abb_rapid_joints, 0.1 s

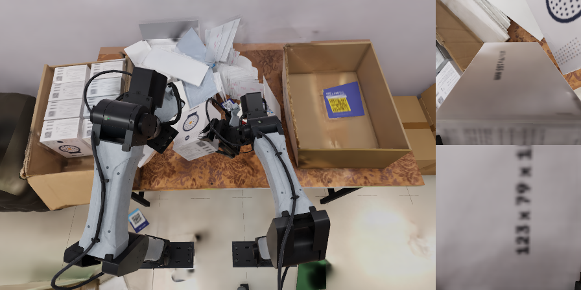R joints 9 90 77 -56 -50 34, 316 8 229, 12 79 -60, -21 -57 -80, 73. L joints -13 90 118 -95 -16 27, 305 146 342, 43 18 -88, -51 -77 -40, 75. Camera 15 -30 881, 41 1 -91, -1 -100 -1
T_ROB_R: MoveAbsJ [8.7,89.9,77.4,-55.8,-49.8,34.4], vmax, fine, tool0;
T_ROB_R: g_MoveTo 73.1;
T_ROB_L: MoveAbsJ [-13.3,90.1,118.0,-94.5,-15.8,26.7], vmax, fine, tool0;
T_ROB_L: g_MoveTo 74.6;

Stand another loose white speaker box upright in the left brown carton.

T_ROB_R: MoveAbsJ [12.6,93.6,89.5,-57.2,-42.2,42.4], vmax, fine, tool0;
T_ROB_R: g_MoveTo 33.4;
T_ROB_L: MoveAbsJ [-8.1,85.8,118.9,-92.4,-17.3,47.3], vmax, fine, tool0;
T_ROB_L: g_MoveTo 34.4;
